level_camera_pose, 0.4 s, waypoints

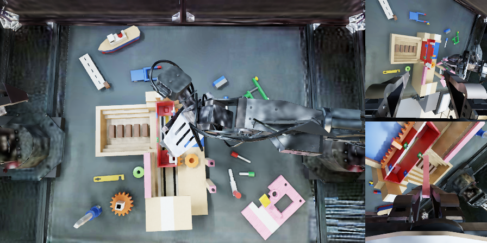R -29 483 44, -59 81 1, -60 -43 -68, 11. L -254 305 61, 49 86 11, 84 -50 18, 61. Camera 699, 0 99 12, 100 0 0
R493621261441581501440457432011 L437576265549586511584450518061

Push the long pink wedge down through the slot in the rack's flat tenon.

R491618251438579499472477407000
